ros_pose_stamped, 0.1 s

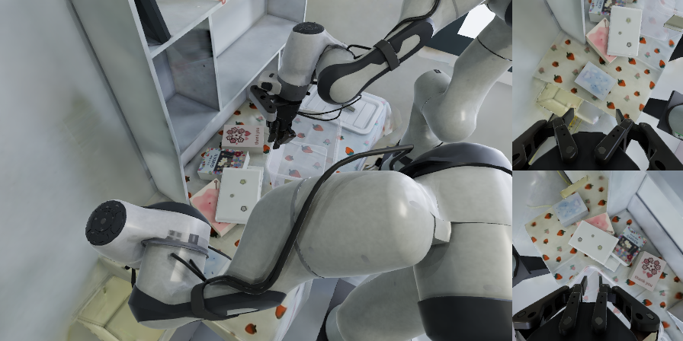R 408 -27 264, 12 19 -97, 81 -59 -1, 28. L 452 417 234, 0 -21 -98, -89 -45 10, 87. Camera 153 578 989, 28 -53 -80, -89 -46 0
right_pose: {position: {x: 0.4081, y: -0.0265, z: 0.2638}, orientation: {x: -0.885, y: -0.451, z: -0.099, w: 0.057}}
right_gripper: {position: 0.0282}
left_pose: {position: {x: 0.4524, y: 0.4173, z: 0.2342}, orientation: {x: 0.851, y: -0.515, z: 0.056, w: 0.090}}
left_gripper: {position: 0.0875}

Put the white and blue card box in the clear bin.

right_pose: {position: {x: 0.4372, y: 0.0714, z: 0.2270}, orientation: {x: -0.825, y: -0.556, z: -0.051, w: 0.086}}
right_gripper: {position: 0.0118}
left_pose: {position: {x: 0.4911, y: 0.4390, z: 0.1923}, orientation: {x: 0.767, y: -0.633, z: -0.019, w: 0.106}}
